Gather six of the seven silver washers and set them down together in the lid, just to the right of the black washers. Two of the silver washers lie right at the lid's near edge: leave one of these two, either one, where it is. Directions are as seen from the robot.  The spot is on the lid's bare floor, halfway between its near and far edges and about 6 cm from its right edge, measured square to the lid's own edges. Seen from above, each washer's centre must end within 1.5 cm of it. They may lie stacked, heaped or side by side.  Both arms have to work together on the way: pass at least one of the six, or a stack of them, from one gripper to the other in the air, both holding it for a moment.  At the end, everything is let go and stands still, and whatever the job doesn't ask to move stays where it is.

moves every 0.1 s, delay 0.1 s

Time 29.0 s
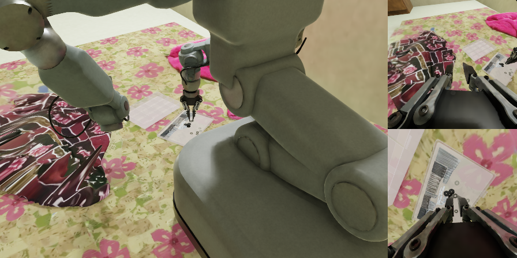C537 R497717548501600500600499498012e583615539 L426665490475556579596502529024e424547385

R503503512500505500500e498493511
R504502512501503499500
R503502508500503499500
R501502506500503500500
R500503505500503500500
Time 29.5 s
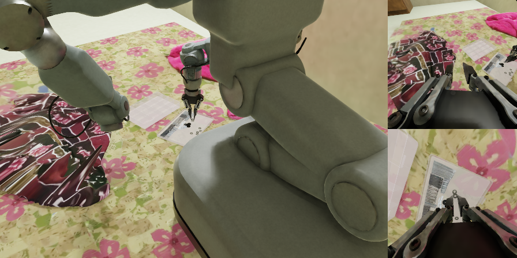C537 R499718553501600500599499490012e583613542 L426665490475556579596502529024e424547385

R500505504500504500500e497497505
R500505502500503500500e498496506
R501502503
R502501502
hold
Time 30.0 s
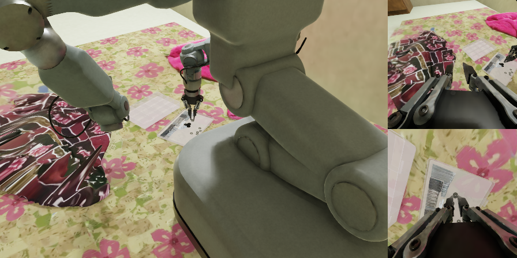C537 R498720555501600500599499486012e582612543 L426665490475556579596502529024e424547385

hold
hold
hold
R500500500500500500507
R500500500500500500507
R500500500500500500505
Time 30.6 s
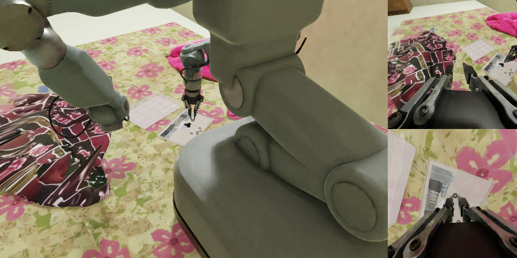C537 R499720555501600500599499485014e582612543 L426665490475556579596502529024e424547385

hold
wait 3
R499498500
R499495500
R501491492500505500500
R503489484500509500500
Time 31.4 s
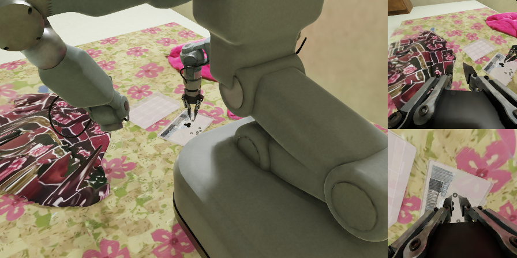C537 R499719555502600500599498484017e582612543 L426665490475556579596502529024e424547385

R505493471499511501500
R506496468499512501500e513505492
R505499476499508500500e508501497
R504500482500506500500
R504501483500507500500
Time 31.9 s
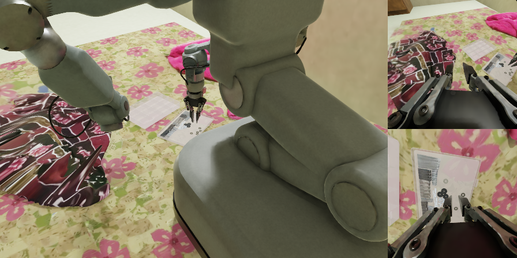C537 R501716544501600500594499466017e587614540 L426665490475556579596502529024e424547385

R505502482500506500500
R503501486500505500500
R502500488500504500500e503499501
R501500493e501497504
R501501496500501500500
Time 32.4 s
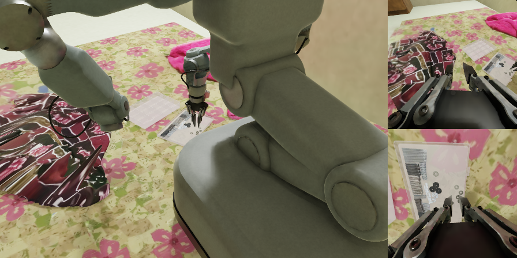C537 R503717537501600500590499457017e589615538 L426665490475556579596502529024e424547385

R501502496500503501500
R501503493500503500500
R502504491499503500500
R501503493500503500500
R501502496
